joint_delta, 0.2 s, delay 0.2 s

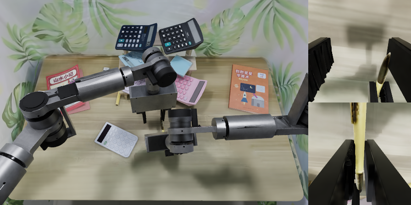R joints -6 96 18 -69 42 85 -94, 363 34 49, 39 7 -92, -13 99 2, 9. L joints -2 89 -18 -48 -83 87 -73, 433 71 60, -12 -1 -99, 12 -99 0, 56. Camera 118 81 779, 46 -2 -89, -2 -100 1

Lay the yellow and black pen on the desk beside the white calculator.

R499491496483503500500491 L500501499498495502503499
